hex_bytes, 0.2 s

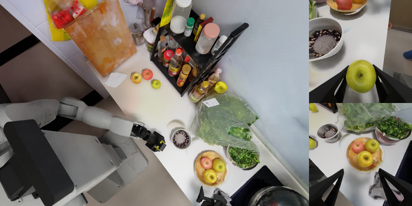R 297 970 -246, 18 70 69, 97 0 -25, 89. L 44 1077 -17, 58 71 -40, -57 1 -82, 59. Camera 1110, 0 97 23, 100 0 0

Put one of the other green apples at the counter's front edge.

8008008008008008000008088017FB800800800BD1
